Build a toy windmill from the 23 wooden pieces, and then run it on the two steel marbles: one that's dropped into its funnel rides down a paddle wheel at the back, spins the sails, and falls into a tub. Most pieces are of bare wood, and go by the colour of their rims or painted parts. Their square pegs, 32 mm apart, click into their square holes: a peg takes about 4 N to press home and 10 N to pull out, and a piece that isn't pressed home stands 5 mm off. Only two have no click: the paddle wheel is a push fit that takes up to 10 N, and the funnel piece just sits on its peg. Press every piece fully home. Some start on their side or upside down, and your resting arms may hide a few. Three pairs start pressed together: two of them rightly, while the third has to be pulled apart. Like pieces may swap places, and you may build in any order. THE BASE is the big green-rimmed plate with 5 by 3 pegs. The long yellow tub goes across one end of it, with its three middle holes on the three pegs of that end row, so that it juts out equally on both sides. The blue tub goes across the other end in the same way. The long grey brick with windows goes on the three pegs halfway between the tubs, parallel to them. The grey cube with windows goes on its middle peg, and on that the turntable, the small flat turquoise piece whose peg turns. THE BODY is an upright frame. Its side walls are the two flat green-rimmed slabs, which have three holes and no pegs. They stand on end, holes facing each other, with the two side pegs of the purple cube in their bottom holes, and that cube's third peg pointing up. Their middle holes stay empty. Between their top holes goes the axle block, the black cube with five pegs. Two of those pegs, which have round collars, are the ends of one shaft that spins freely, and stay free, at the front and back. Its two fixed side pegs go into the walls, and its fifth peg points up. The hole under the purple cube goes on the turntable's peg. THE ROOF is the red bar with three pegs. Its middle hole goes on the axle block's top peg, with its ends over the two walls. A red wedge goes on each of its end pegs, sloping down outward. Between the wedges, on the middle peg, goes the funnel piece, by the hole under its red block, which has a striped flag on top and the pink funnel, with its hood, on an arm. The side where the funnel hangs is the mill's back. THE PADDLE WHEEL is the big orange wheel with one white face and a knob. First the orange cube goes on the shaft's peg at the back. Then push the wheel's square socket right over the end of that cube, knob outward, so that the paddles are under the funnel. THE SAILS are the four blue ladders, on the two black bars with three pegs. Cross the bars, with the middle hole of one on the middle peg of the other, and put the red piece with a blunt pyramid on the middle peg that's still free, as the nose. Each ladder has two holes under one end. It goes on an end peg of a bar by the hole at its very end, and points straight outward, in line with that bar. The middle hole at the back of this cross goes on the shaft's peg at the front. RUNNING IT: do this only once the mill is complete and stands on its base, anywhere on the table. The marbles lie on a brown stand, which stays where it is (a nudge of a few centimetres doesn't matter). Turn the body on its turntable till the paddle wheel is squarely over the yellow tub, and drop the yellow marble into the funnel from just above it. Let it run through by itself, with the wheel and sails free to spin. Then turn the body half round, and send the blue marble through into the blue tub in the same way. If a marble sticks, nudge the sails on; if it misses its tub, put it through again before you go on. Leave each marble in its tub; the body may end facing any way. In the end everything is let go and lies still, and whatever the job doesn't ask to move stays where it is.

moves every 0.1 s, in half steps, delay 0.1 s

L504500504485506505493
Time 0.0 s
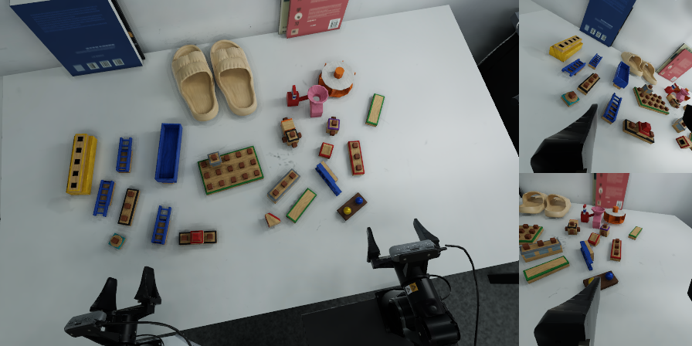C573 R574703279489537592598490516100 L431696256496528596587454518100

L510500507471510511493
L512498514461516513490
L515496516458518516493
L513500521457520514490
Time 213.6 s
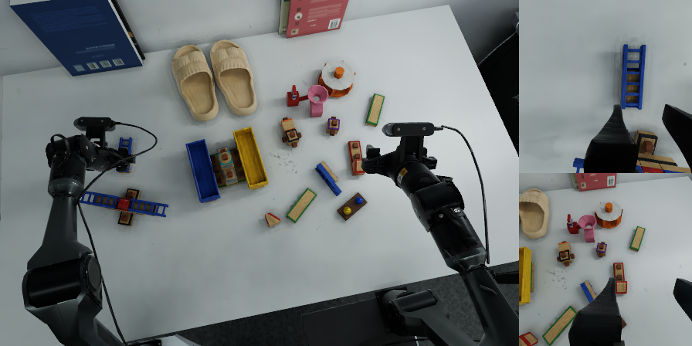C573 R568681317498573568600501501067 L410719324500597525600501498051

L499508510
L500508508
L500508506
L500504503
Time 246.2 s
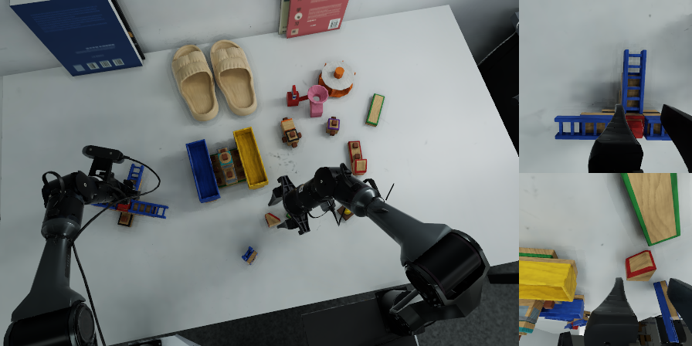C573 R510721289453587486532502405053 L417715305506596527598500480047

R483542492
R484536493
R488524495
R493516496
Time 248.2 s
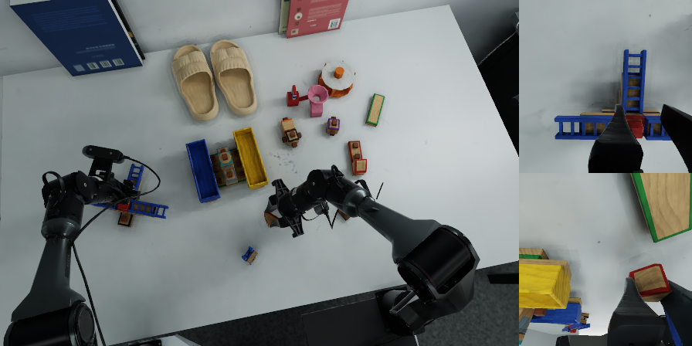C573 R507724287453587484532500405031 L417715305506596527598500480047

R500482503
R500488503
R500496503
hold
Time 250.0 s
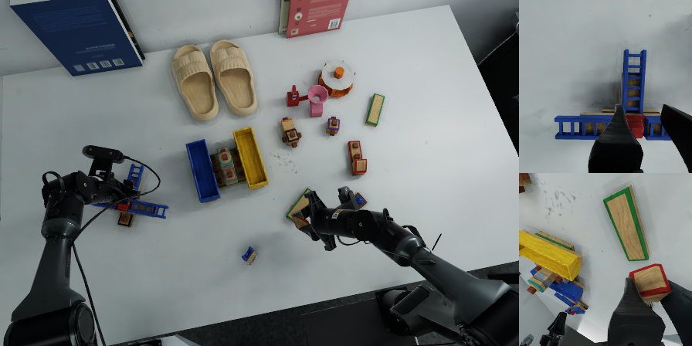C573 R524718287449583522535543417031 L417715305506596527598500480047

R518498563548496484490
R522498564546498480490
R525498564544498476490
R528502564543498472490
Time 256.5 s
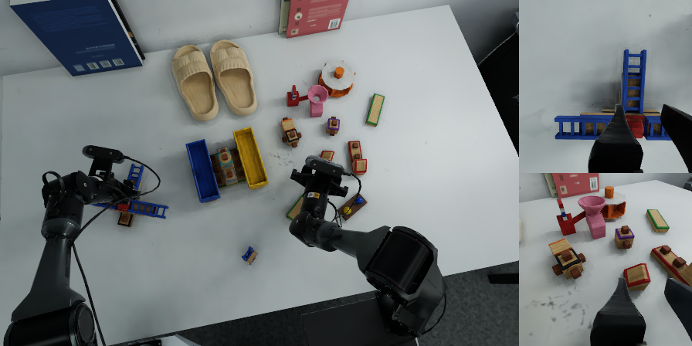C573 R543720323531548582594499465047 L417715305506596527598500480047

R440474537499478518500
R427476544496470519500
R418480544495464517500
R426484538496466513500
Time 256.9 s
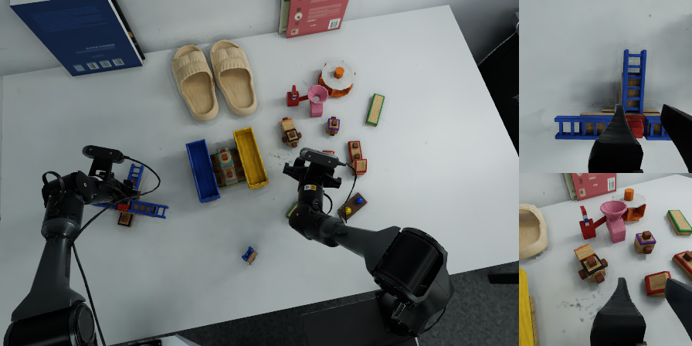C573 R534717328518552584597507475047 L417715305506596527598500480047

R422482537496462510500
R416480537496458510500
R433482531496466507500
R432482526495462506500
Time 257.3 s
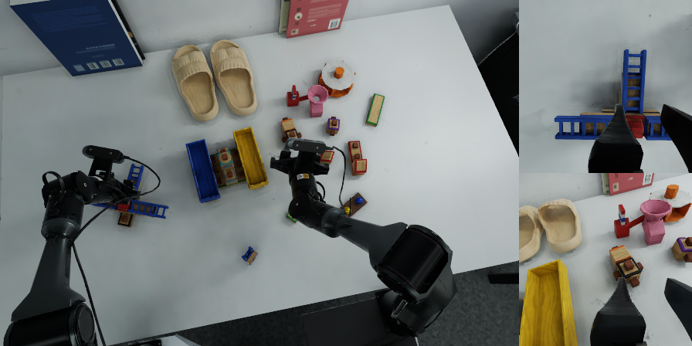C573 R524716333501555584599513491047 L417715305506596527598500480047

R427482528494458503500
R423480527494450500500
R424480522494448497500
R434488515493448493500
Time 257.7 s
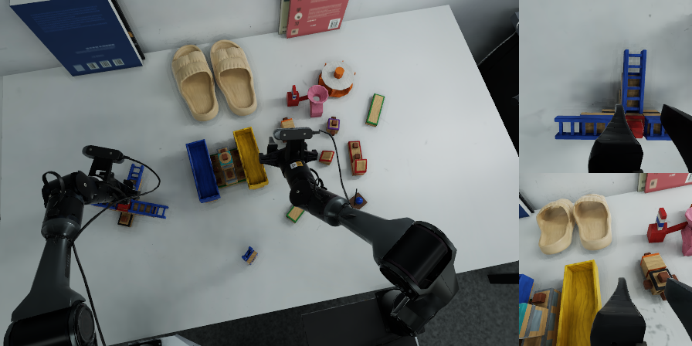C573 R512712337479557579598516515047 L417715305506596527598500480047

R442492512491448489500
R455498507490448485500
R466504504489450482500
R479510499491452478505
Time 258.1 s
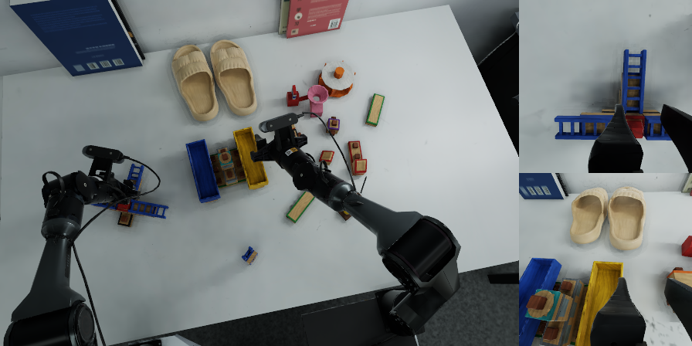C573 R504710339462561570592514537047 L417715305506596527598500480047

R489512498489452476505
R503516494488454472500
R514520494486456471500
R531524493486460468500
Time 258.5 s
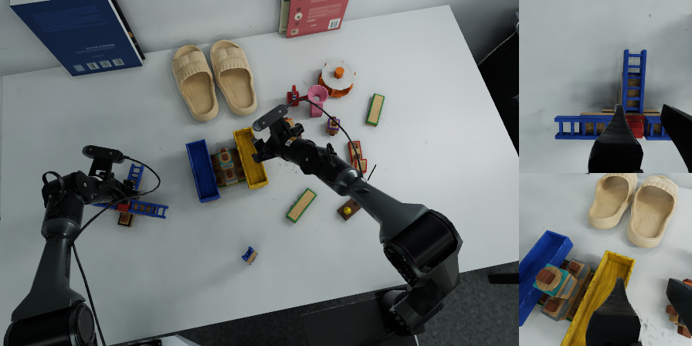C573 R502710338452570553578505563051 L417715305506596527598500480047

R541526492485462467500
R555528491485464464500
R565528489483466462500
R577528487480470460500
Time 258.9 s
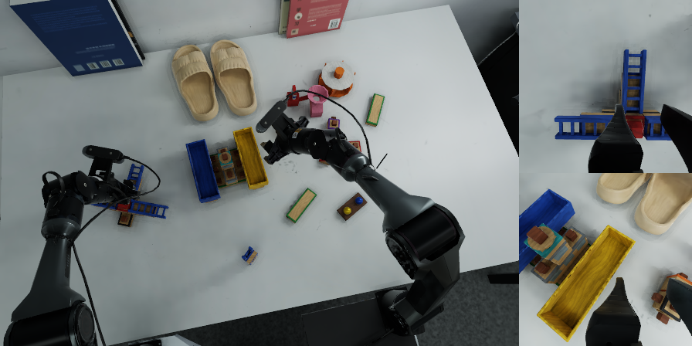C573 R508713337455581538563499577051 L417715305506596527598500480047

R587528488479472458500
R594526487479476458500
R597524487479478458500
R576520489482484469500
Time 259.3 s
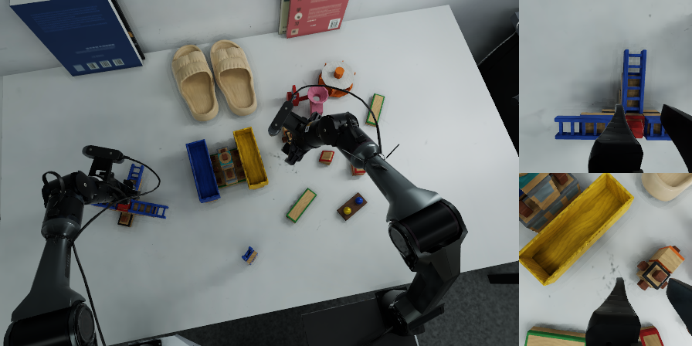C573 R519716335467591525552495586051 L417715305506596527598500480047

R576518486482488469500
R577516485481490471500
R577514485481490471500
R558510491487494479500
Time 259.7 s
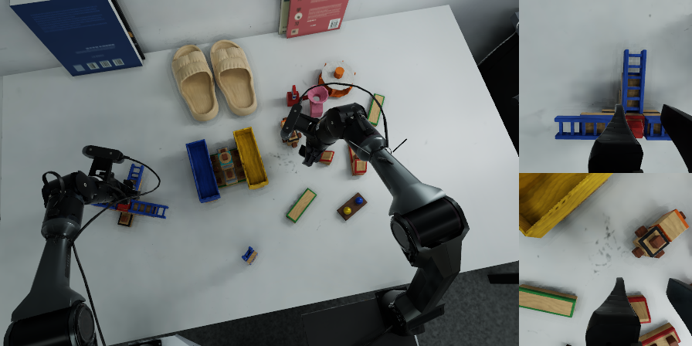C573 R531718333480597515543495590051 L417715305506596527598500480047

R548512490487496482500
R542512490487498485500
R542512487487498485500
R539512487485498486500
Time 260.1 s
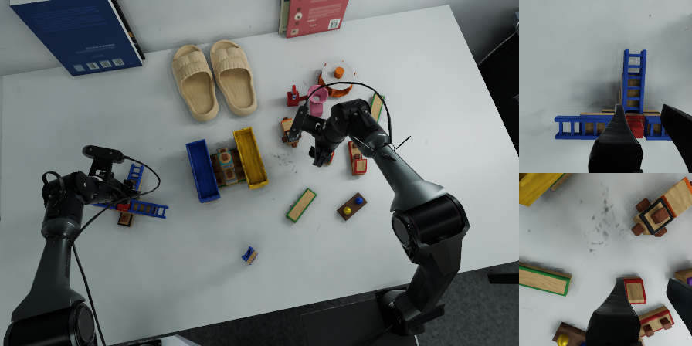C573 R539719331489599508540497592051 L417715305506596527598500480047

R534510490488498489500
R531510490488498489500
R529510492491498489500
R529510492491500489500
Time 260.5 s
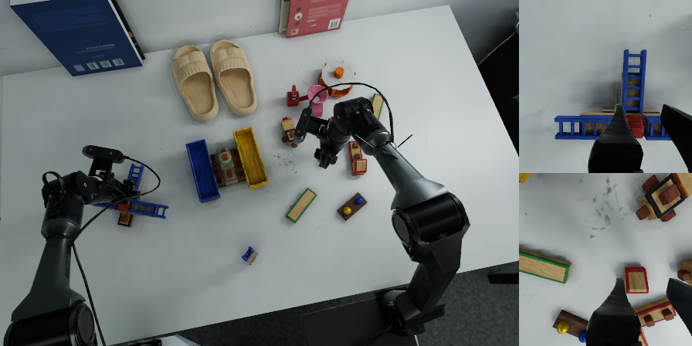C573 R542720330493600504538499592051 L417715305506596527598500480047

R528510493491500489500
R525508493491500492500
R518508495493500493500
R515506498494500495500
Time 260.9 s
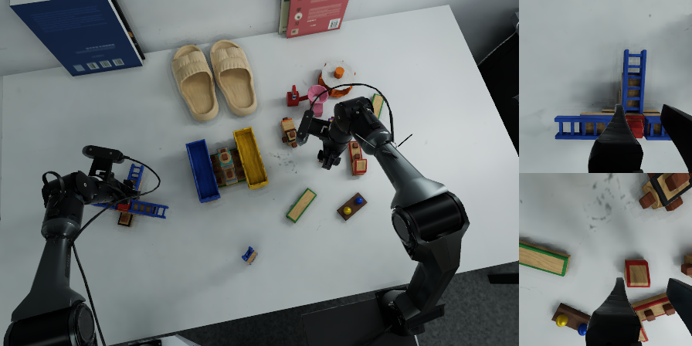C573 R545720329497600501538500593051 L417715305506596527598500480047

R513504498496500496500
R513504498
R513504498496502496500
R508502500
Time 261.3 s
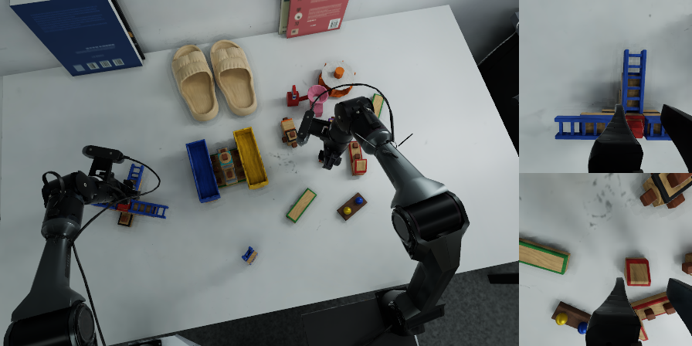C573 R546721328498600501537500593051 L417715305506596527598500480047

R506502500
hold
hold
hold
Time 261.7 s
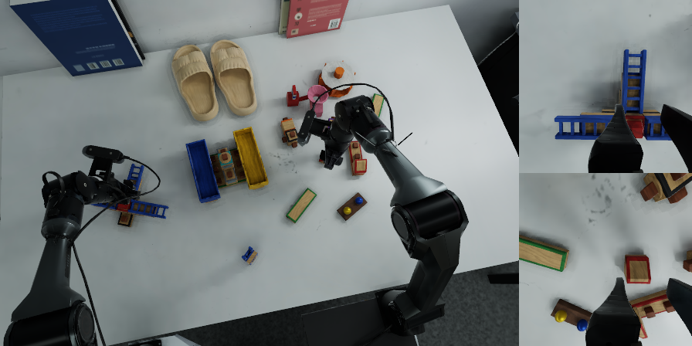C573 R547721328499600499537501593051 L417715305506596527598500480047

hold
R497522500
R494544500499500501500
R494554500
R496554499
R496546499
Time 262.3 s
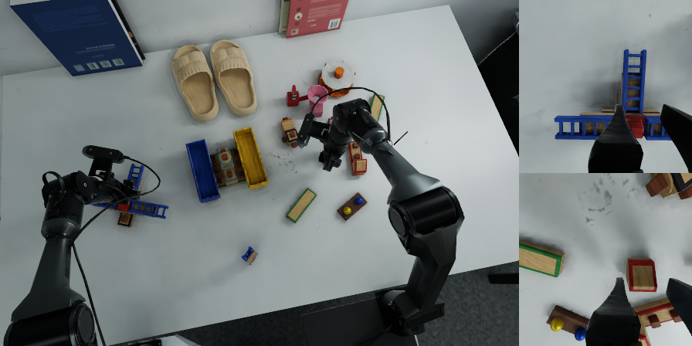C573 R547726328499600498538502593051 L417715305506596527598500480047

R496538499
R496526499
R496514499
R496508499501498501466
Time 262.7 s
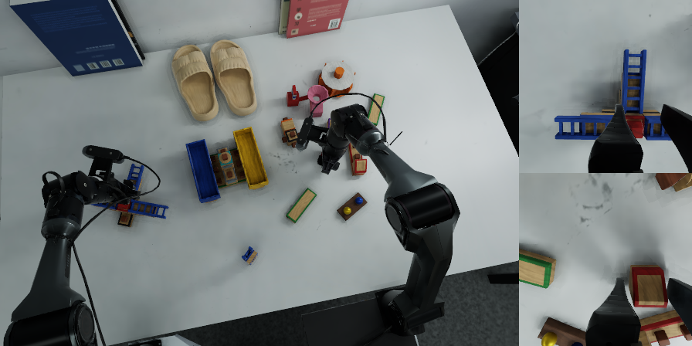C573 R547731328500600498538502592051 L417715305506596527598500480047

R496506499501498501466
R497506497501498501480
R496506496501498501488
R496506496501498501488
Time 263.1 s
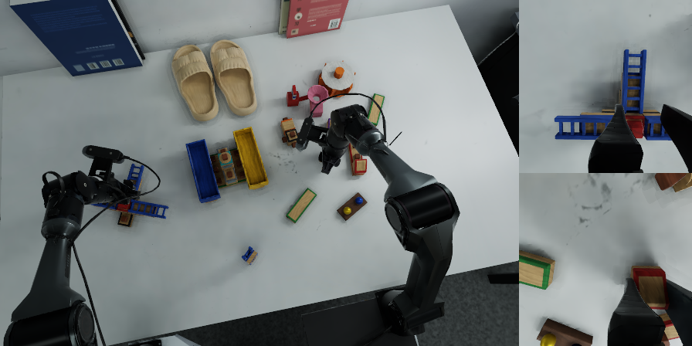C573 R547732328500600498538502592031 L417715305506596527598500480047

R497506497500498500488
R497486497
R498468496
R498452496
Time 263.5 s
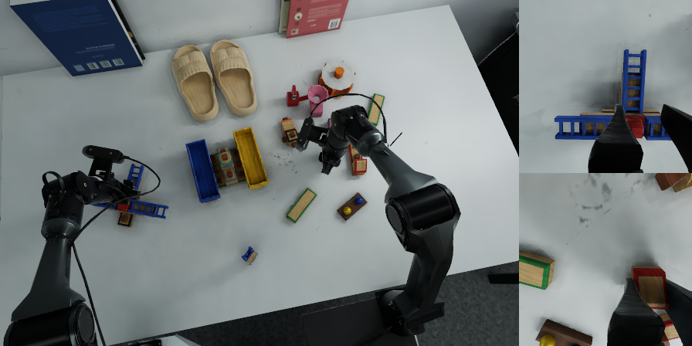C573 R547732328499600499538501593031 L417715305506596527598500480047

R499438499
R497444503
R497460503
R497474503
